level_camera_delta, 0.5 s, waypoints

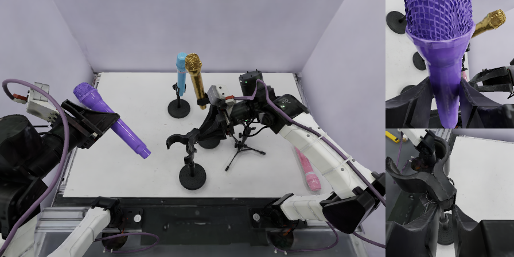R 21 517 293, -94 25 -25, -25 4 97, 18. L -206 421 283, 36 24 90, 64 -77 -5, 34. Camera 858, 0 86 52, 100 0 0

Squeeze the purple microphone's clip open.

R450451567505561491482 L409619517447421466466
